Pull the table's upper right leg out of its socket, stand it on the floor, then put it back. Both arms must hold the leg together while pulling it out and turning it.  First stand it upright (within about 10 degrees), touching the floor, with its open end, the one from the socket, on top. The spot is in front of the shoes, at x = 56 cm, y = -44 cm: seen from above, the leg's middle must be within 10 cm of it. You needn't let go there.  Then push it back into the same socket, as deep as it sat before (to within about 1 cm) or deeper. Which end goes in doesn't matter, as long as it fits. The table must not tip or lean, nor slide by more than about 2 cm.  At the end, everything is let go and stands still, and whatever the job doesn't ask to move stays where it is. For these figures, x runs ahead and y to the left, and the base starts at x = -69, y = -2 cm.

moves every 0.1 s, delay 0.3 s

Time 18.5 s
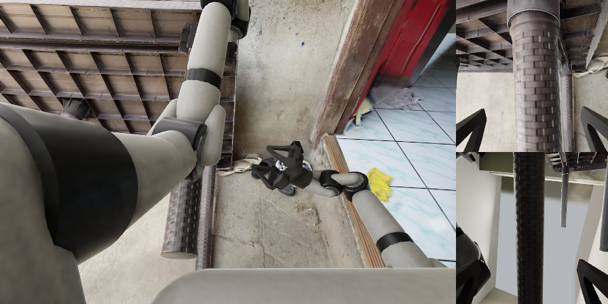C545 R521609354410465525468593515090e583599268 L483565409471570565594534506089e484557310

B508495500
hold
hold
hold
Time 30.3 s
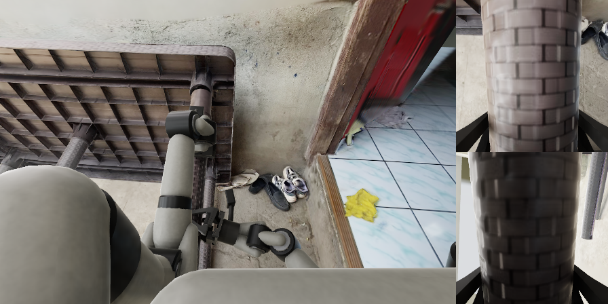C545 R472635323404487525493597522064e566609245 L476626376493583555600508501070e473600277

R514514508509504497490 L522500502508506495490
R518517515512507496490 L530497505512508494490
R514512512510505497490 L523496505510506495490e508504487
R513511512509504498490 L521497504509506496490e510504487
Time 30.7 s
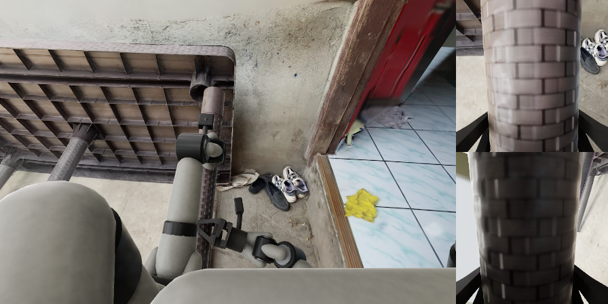C545 R478646325405489531501593536064e567609245 L485629376502575567600502494070e474605268

R519513519513507497490 L529494506512508494490
R516508516510505497490 L525494505509507495490
R515508516509505497490 L522496504508506495490
R519512521512507497490 L528496505511508495490
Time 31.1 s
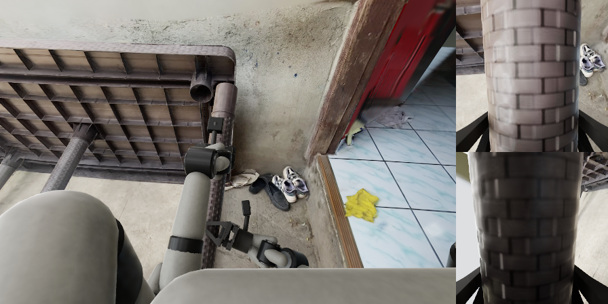C545 R484653330408490537510587549064e566609245 L495629377512564576599499486070e476607262

R516510517510505497490 L525496505509507495490
R516509517508505497490 L523497504508508495490
R520510523511507496490 L528494505510509494490
R517508518510506497490 L526495504509508495490
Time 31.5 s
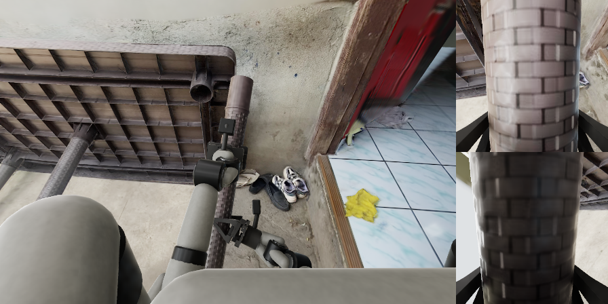C545 R491659336411489543519579559064e564609249 L504628379521552583597496477070e475608259

R516507518509506497490 L525498503508508495490
R520510523511507496490 L527496504510510494490
R517506521510506497490 L525494504509509495490
R516504521509505497490 L523495504508508495490
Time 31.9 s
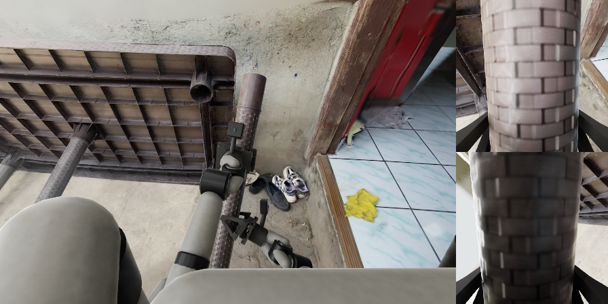C545 R498664343414488550528570565064e561609254 L513627381531541586595494468070e475608257

R521507525510507496490 L527495505510510494490
R518504523510506496490 L525494505509509495490
R518507524510506496490 L523498506509509495490
R517509525510507497490 L524500506509509494490
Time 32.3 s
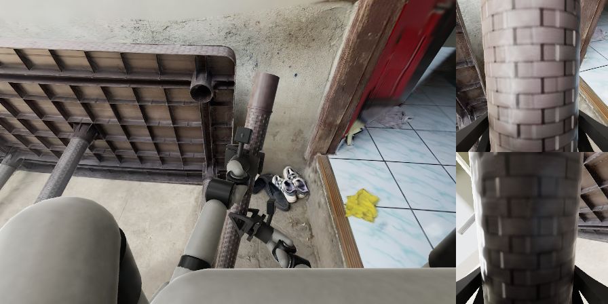C545 R506669350418487556539560570064e555607265 L521628382542529586591493459070e475608258

R516510524509506497490 L522500505509509494490
R518511523509506496490 L522503505509509494490
R512509516507504498490 L515503503506507496490
R516510518508505497490 L518504503506508496490
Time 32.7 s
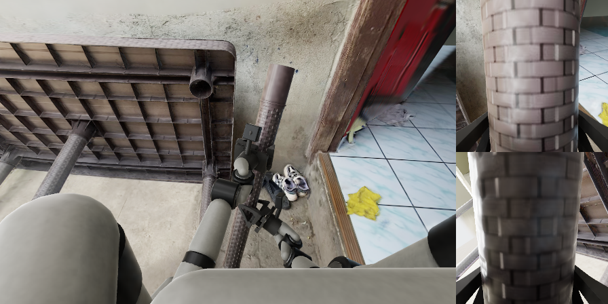C545 R515667358423487563550549571064e551602275 L530621383552516584585493449070e476607260

R515509516507504497490 L517502502505507496490
R520511521509505496490 L521503503507508495490
R525513521507507494490 L524506503508510493490
R518511516507505496490 L519505502505508495490
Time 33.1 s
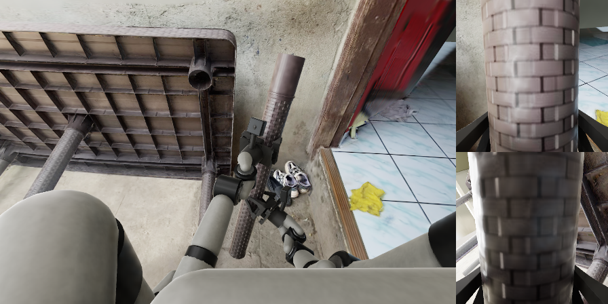C545 R520662364427485567557541571064e551602277 L535614385558506581581493442070e477607263

R509507510506502499490 L510503501503505498490
R514508515507503497490 L514503501505506496490
R523508520506507494490 L521504503508509494490
R518508517507504496490 L517503503505507495490
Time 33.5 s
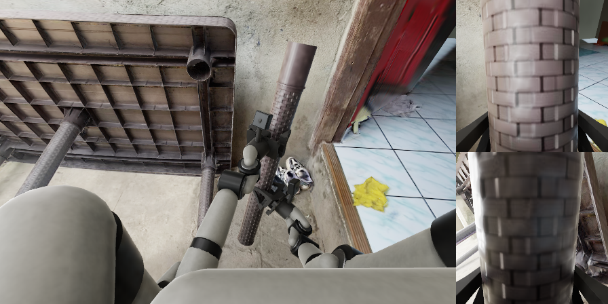C545 R527658370432484571564533569064e552600279 L540608386564497577577494436070e478605266

R508506508505501499490 L508503501502504498490
R512507512505503496490 L512505501504506497490
R512505512505502497490 L512502501504506497490
R517508515506503496490 L515505502505506496490
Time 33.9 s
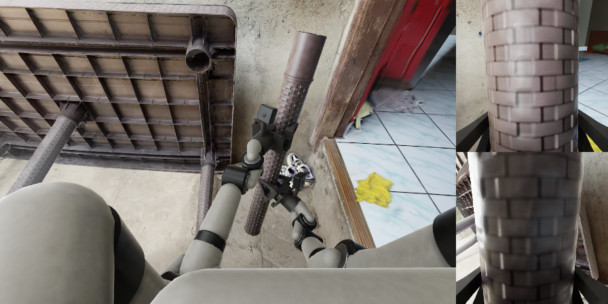C545 R532653375435482574569527567064e554599281 L545602387568490573573494432070e480604269

R512507511506502497490 L511504501503505497490
R517510514507503496490 L515506501504507496490
R522511517505505494490 L518509503506508495490
R517509515506503496490 L515506502505506496490
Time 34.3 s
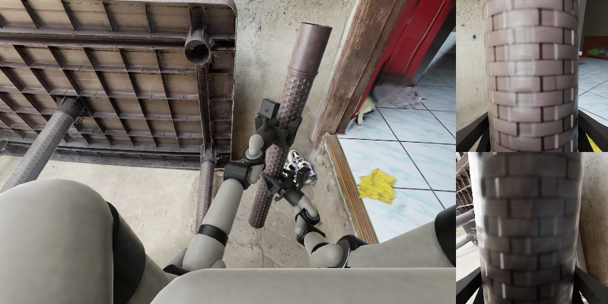C545 R536649379437481576573521565064e555598282 L548597388570485570570495429070e481603272

R515512513505503497490 L513510502504506497490
R510508510506501498490 L509506500503505498490
R515510512505503496490 L513508501504506497490
R511506510505502497490 L511503500504505497490
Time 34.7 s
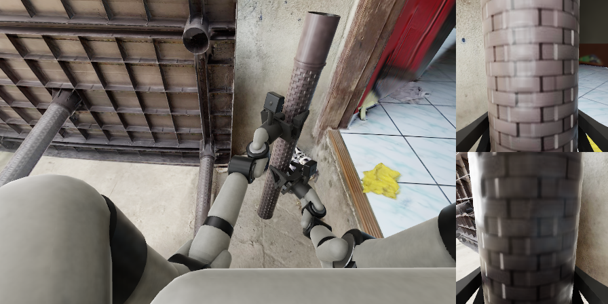C545 R543645383441480578577515562064e557596284 L552591390573478565566496425070e483601275

R515510512505502497490e508517509 L514507501504505497490
R519512513503504496490e511518509 L515512502505506496490
R514509512505502497490 L513507501504505497490
R512512511504501497490 L512511501503505498490
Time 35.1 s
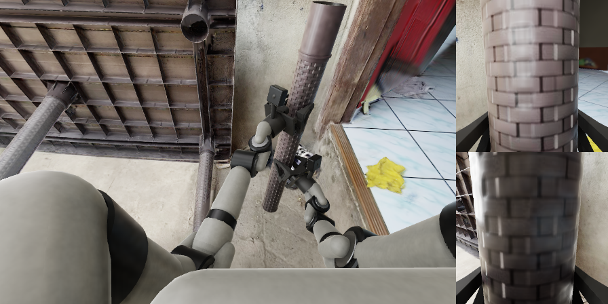C545 R547640387443478579579511560064e558596285 L554587391574474562563497422070e485599278

R508509509505500498490 L509507501503504498490
R513512511505502498490 L512510502503504498490
R515515510502503497490 L514516502504505498490
R512512509504501498490 L512511501503504498490
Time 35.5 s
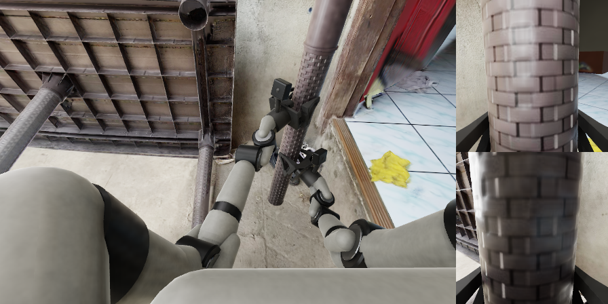C545 R551636390445478580581506558064e561594287 L558582392576470558560498420070e487596282

R511514509503501498490 L512513501502504498490
R507509508504499498490 L508508501502503499490
R511516508504500499490 L511515502502503499490
R511521507500501498490 L513522503502503499490
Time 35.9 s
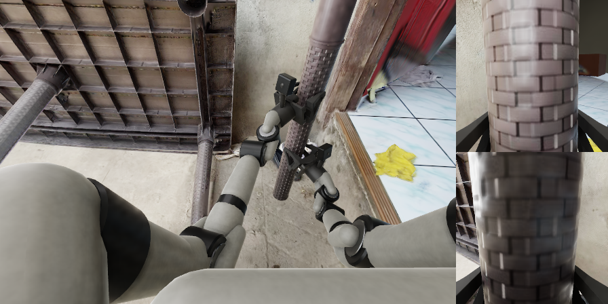C545 R555632393446477581583504556064e562592289 L561578394576467555558498419070e490594285

R509516507503500499490 L512515501501503499490
R507519506502500499490 L510518500501503501490
R504512506504499499490 L507511499502502500490
R506518506503499500490 L509516500
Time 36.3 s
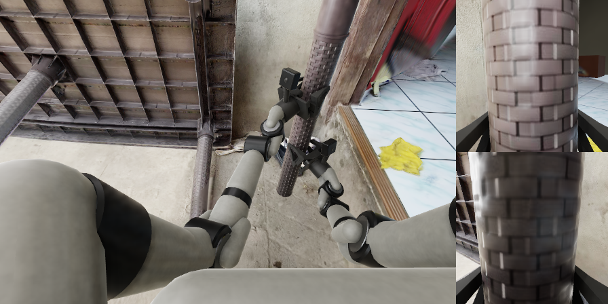C545 R559630395447477582583503555064e564591290 L564576396576466555558498418070e492591287

R505512505 L509512499
R505515504 L508513499501503499490
R504515504 L507514499502503499490
R504512503 L507511499
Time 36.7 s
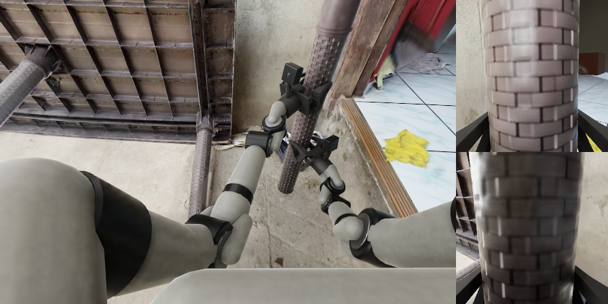C545 R560627396447476581583502555064e564590291 L565573396577466555558499418070e492590288

R503511502 L506509498
R502508502 L504506498
R502505502 L504504498
R502503502 L504502498
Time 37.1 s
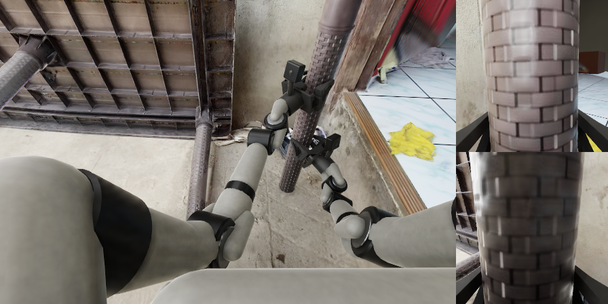C545 R561626397447476581583502555064e565590291 L566572397577466554557498418070e493589289

R501502502 L504500497
R501501502 L504501498
R501500502 L504499498
R501499502 L504497497
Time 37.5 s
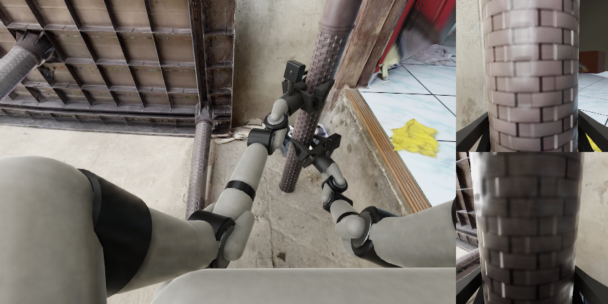C545 R561626397447476581583502555063e565589291 L566572397577466554557498418070e493589289

R501500501 L504498497
R501501501 L504500497
R501502501 L503500497
R501503500 L504501497
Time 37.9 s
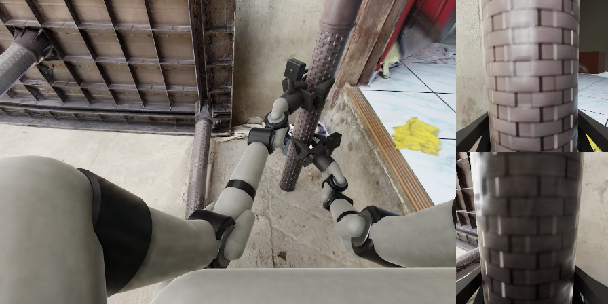C545 R561625397447475581583502556064e565589291 L566571397576465554558499418070e493589289

R502504500 L504501497
R502503500 L504502497
R502503500 L504501497
R501503499 L504501497
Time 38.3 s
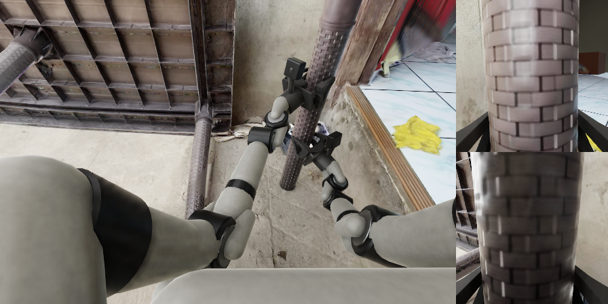C545 R561624398446474580583501556063e565589291 L566570397576465554558499418070e493589289

R501503499 L504501497
R502503499 L504501497
R502503499 L504501497
R502502499 L504501497
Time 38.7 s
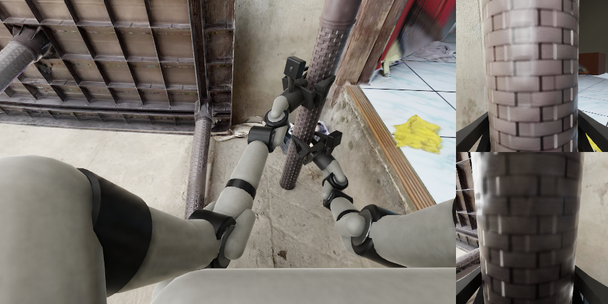C545 R561624398446474580583501556063e565589291 L566569397576464554558499418070e494589289

R501503499 L504501497
R501503499 L503501498
R501503499e503496502 L503501498
R500503500e503496502 L503501498
R499502500 L502501499
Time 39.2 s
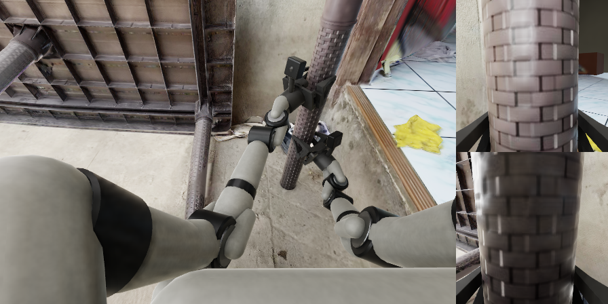C545 R561624398447473580583500555063e565590291 L566569397577464553557499418070e494589289

L502501499
R499502500 L502501498
R499502500 L502501498
R499502500 L502501498
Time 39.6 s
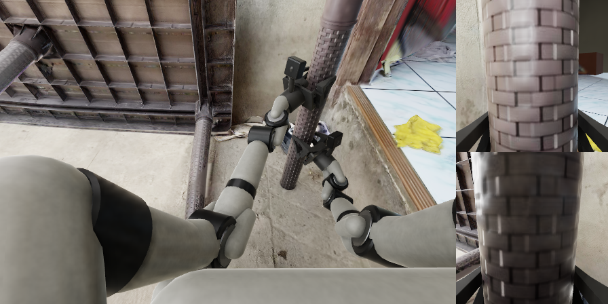C545 R561623398447473580583500555063e565589291 L566569397577464553557499418070e494588289

R499502500 L502500499
R499502500 L503500499
L502500499
L502501498
L502501498
R499502500 L503501498
R499503500 L503501498
R499504500 L503503498
R499504499 L503504498
R499504499 L503503497
R500504499 L503503497
R500504499 L503502497
R499504499 L504501497
R499504499 L504501497
R499504499 L504501497
R499504499 L503502497
R500504499 L503502497
R500504499 L504501497
R499504499 L504500497
R499504499 L503501498
R499504499 L503501497
R500504499 L503502497
R499504499 L503501497
R499504499 L504500497
R500498499 L504490497
R500495499 L504491497
R499485499e487538459 L504483497e498501500
R499467499e483551444 L502464497e497503502
R499451496e484546445 L502452495
R497440493e488530457 L501440495
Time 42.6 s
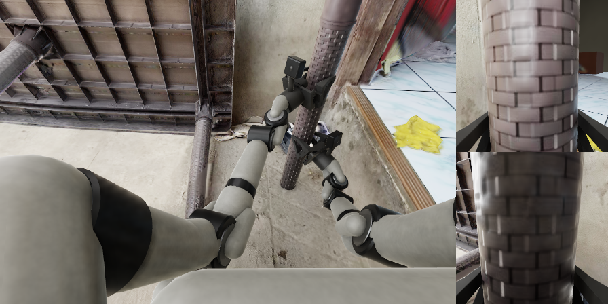C545 R561623398446475580583501556063e564591290 L566569398577465553557499418070e493589290

R496435494e492517471 L499435495
R495437495 L496437495
R495441495 L494440495
R493440494 L493440494
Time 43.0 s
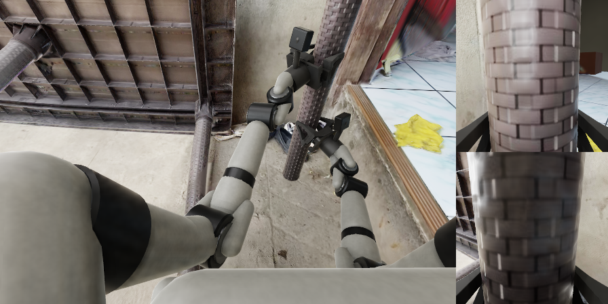C545 R561606398446477581583501556063e561603274 L566551397578466553556499417070e493587291

R491439493 L491439494500499499490
R488439491502499500490 L488439493
R487440490502499500490 L487440491501498499490
R483441488502497501490 L484441489501497499490
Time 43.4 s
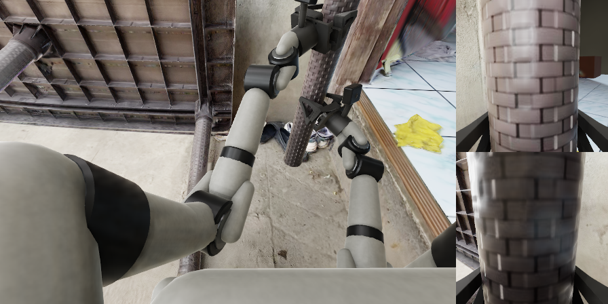C545 R558584396446477581583502556063e560605270 L563529395578467553556499417070e493582295

R479441486502496502490 L481441488500496500490
R475443483502495502490 L478443486500495500490
R473445481502494503490 L476445484500494500490
R468451478501492503490e504495509 L471452484499492500490e495480512
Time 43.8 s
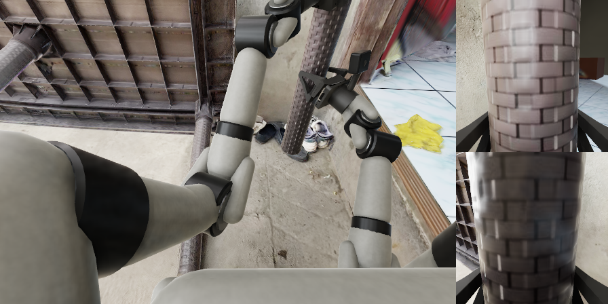C545 R552563392444478580581504558063e560604271 L557509392577469556558499419070e493576300

R464456475500491504490e503495509 L468456483498490501490e494480512
R466466475499492503490 L471467483498491502490
R471475478499493503490 L474477485498492501490
R472480479498492503490 L475481488498492501490
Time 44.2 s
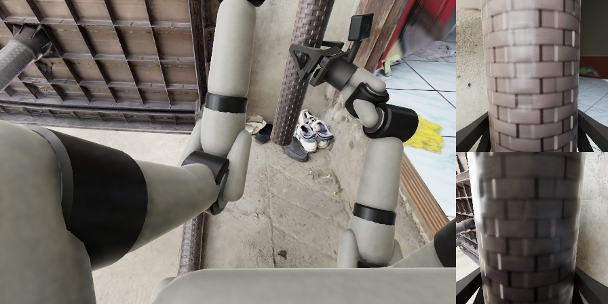C545 R539546385437478574575508566063e560603274 L547492388572473564566497425070e493569304

R483485487499495502490 L486487492499495501490
R484485485499495502490 L486487491499495501490
R476488479497493503490e501499502 L478490490497493501490
R470486475497491504490e501499502 L472490489496491501490
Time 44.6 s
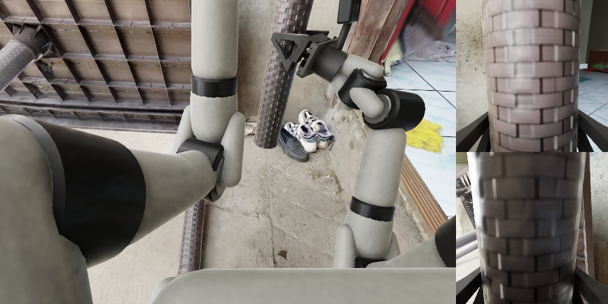C545 R528539377430480569567514573063e559602276 L536485384565479573574496433070e492564307

R484487484500495503490 L484490491498494500490
R483490483498494503490 L484493493497494501490
R476492478495492504490 L477497493494492502490e496489504
R474492476495492503490 L475498492494492501490
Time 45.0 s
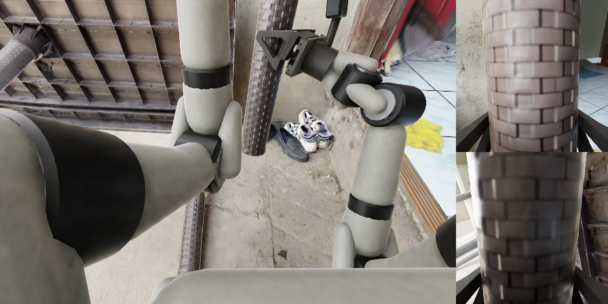C545 R519537370425482563560521577063e559601277 L528484381559486579580494440070e491561308

R475494476494492503490 L476500492494492502490
R475495475492492504490 L475504494492492503490
R479494479494493504490 L480503495493493503490
R481496481494493504490 L482505498497495503490
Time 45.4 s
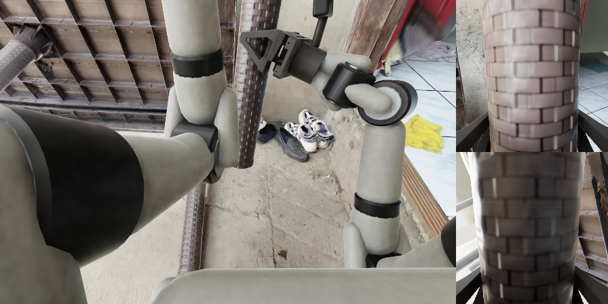C545 R509536363419484557551531580063e564600277 L519485380550496586586491449070e490557309

R490494488496496503490e508486489 L489502500498497501490
R495494492499497502490 L493498499
R499492495500498502490 L497494498497498500490
R490492487497495504490e509475478 L488501500498496501490
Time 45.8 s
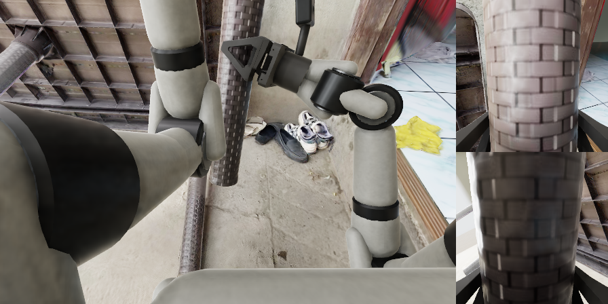C545 R501539356416487552544540580063e567600276 L512490378543504590590491457070e485557310

R490492487497495504490e513469474 L488499499497496501490
R495491491498496503490e512467474 L492496499497497500490
R499488494500498502490e511466476 L497492498495498500490
R494488490498497503490e507465476 L492495499496497500490e496485487
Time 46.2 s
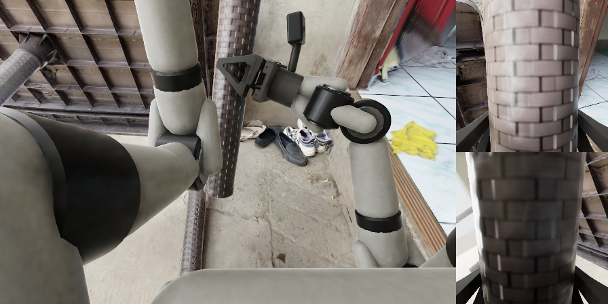C545 R499546354415488551541543580063e571601272 L509498378541507591591491460070e484563308

R494490492498497503490e507465477 L493494498495497501490e496484487
R492491490497496503490e505465477 L490498498494496501490e494485485
R489490486495495504490e502465478 L487500499495496501490e493485484
R492490489496496504490e503464479 L490497498494496501490e495483484
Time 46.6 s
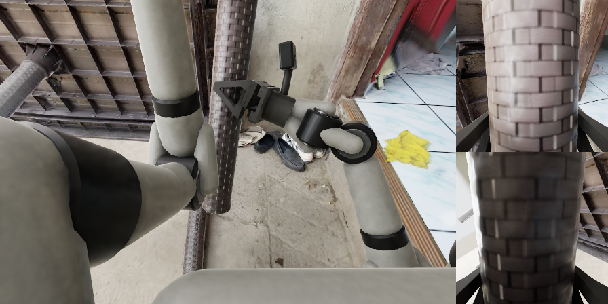C545 R497556352413489549539547580063e576603265 L507509378538511592592491462070e482571305

R491490488496495504490e503463480 L490499499495496502490e494482484
R495488491498497504490e504462481 L493495498494497501490e496480485
R490490487495496504490e502462482 L489498498492496502490e494480483
R487490484493494505490e499462483 L485503500493495502490e493481482
